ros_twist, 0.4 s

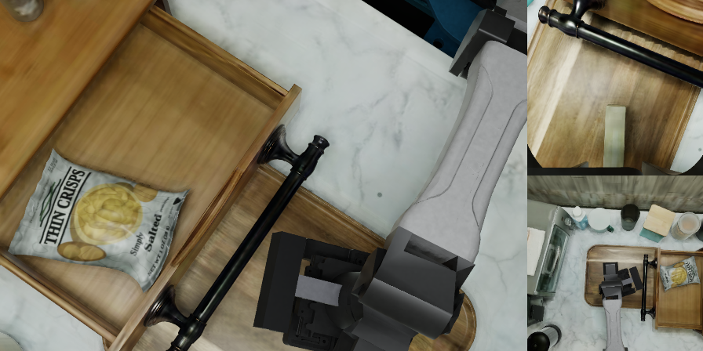R 483 41 114, 15 -32 -93, -92 -38 -2, 58. Camera 559 -22 991, -16 -11 -98, -56 83 0

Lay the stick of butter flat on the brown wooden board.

finished: true
